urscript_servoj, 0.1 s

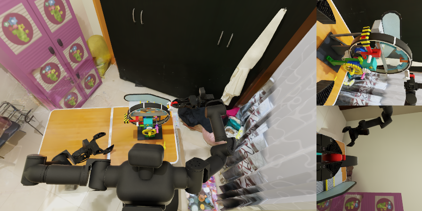R joints -48 -46 29 -78 -52 17 86, 493 -157 510, -10 99 -6, 99 10 -5, 14. L joints -10 104 -76 -116 53 -53 -8, 301 283 325, 62 -73 -28, -76 -65 0, 105. Camera -142 -42 1521, 52 -1 -85, 2 -100 2
servoj([-0.8434, -0.8103, 0.5131, -1.3648, -0.9082, 0.2880, 1.4951]) # right
rq_move(221) # right
servoj([-0.1678, 1.8209, -1.3320, -2.0196, 0.9248, -0.9244, -0.1386]) # left
rq_move(0) # left

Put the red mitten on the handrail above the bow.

servoj([-0.8431, -0.7849, 0.5183, -1.3825, -0.9116, 0.2968, 1.4592]) # right
rq_move(255) # right
